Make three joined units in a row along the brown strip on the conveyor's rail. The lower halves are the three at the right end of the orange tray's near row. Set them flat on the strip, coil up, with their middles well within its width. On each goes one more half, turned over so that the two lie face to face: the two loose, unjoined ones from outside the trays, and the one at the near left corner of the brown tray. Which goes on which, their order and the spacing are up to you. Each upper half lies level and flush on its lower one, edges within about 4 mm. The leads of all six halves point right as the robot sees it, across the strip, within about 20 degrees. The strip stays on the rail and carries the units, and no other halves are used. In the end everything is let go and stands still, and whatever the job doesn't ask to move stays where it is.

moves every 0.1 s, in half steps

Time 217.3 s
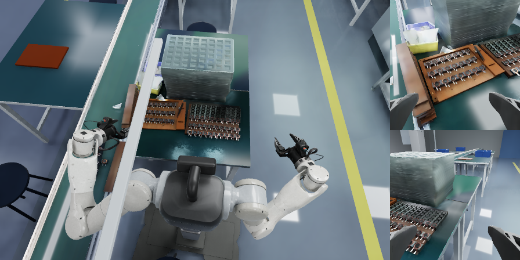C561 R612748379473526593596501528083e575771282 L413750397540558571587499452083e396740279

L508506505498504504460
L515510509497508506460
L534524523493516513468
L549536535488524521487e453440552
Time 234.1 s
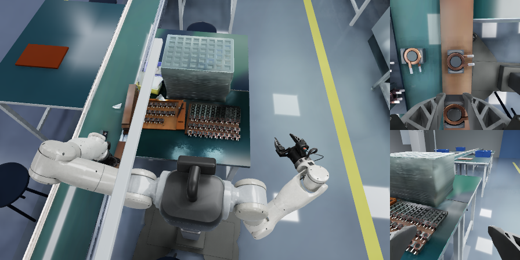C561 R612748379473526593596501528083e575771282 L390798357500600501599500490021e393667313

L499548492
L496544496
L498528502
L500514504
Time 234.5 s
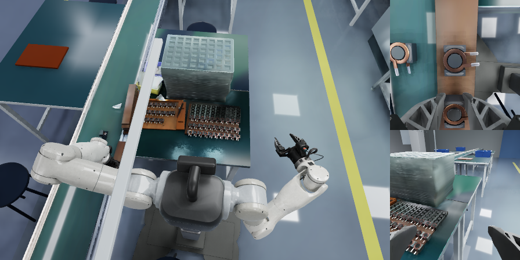C561 R612748379473526593596501528083e575771282 L389805355500600500600500490021e390673315

L498506504500500500514
L500502502500500500514
L500500502500500500510
hold
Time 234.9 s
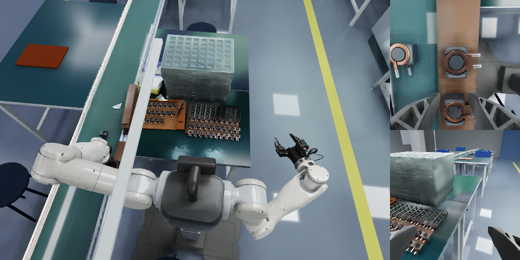C561 R612748379473526593596501528083e575771282 L389806356500600500600500491033e390674315

hold
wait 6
L500486500
L500474500
L503454506500504500500
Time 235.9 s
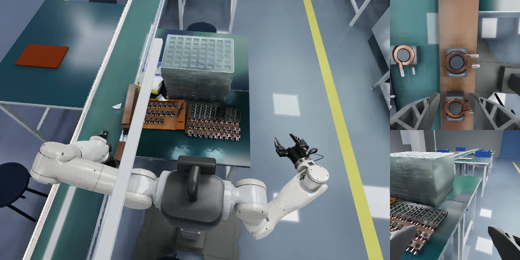C561 R612748379473526593596501528083e575771282 L389802356500600500599500490034e391671314

L509440509500506500500
L527456533502516502500
L545478551500526500500
L564492570500540498500
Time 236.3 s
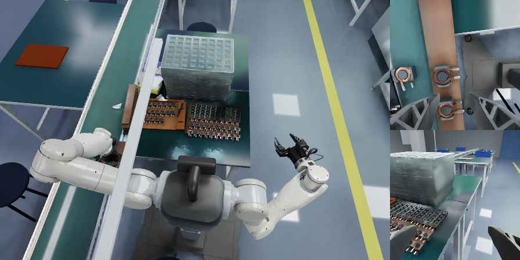C561 R612748379473526593596501528083e575771282 L396794364500600500597500475034e393669316

L572496587502546500500
L579498596500548500500
L579498598500550500500e520522588
L579500598502550498500e552490609
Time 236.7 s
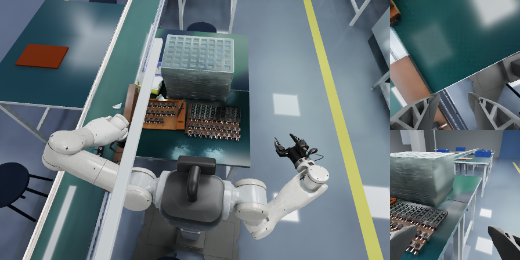C561 R612748379473526593596501528083e575771282 L413793384500600501581500441034e394676329

L579500596500554500500
L577502596498552502500
L577500600500552502500
L577500600502552500500
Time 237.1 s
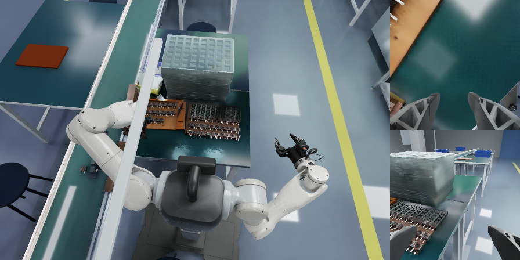C561 R612748379473526593596501528083e575771282 L430793405500600500552500414034e410675351

L577498600502550500500
L577498602500550502500
L578498604502552502500
L571498597502546500500e574544549
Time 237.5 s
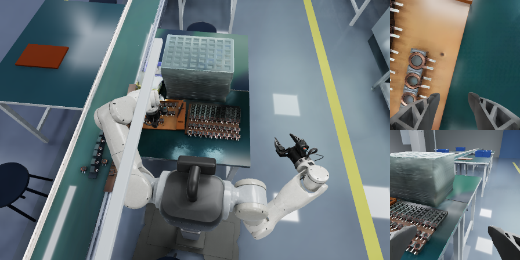C561 R612748379473526593596501528083e575771282 L447793425500600500516500401034e429680365

L564498587502542500500e566552541
L548512567502532500500
L535522550502522500500
L516530526500512500500
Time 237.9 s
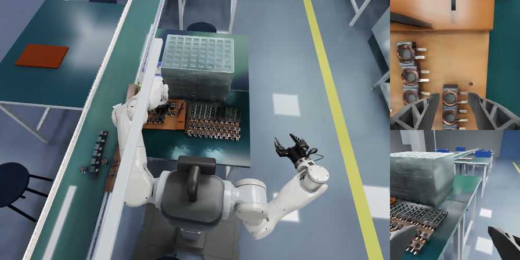C561 R612748379473526593596501528083e575771282 L456796437500600500495500400034e439689371

L507528511
L500516504
L502502502
L504498502
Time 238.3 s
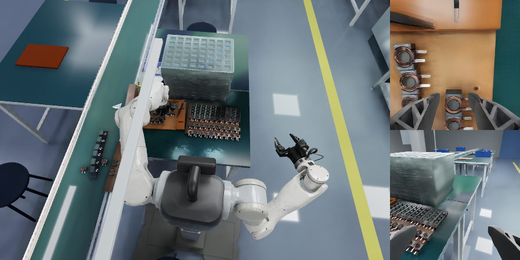C561 R612748379473526593596501528083e575771282 L456799438500600500494500400034e441693372

L504498500
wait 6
L498510502
L494520501
L490528499
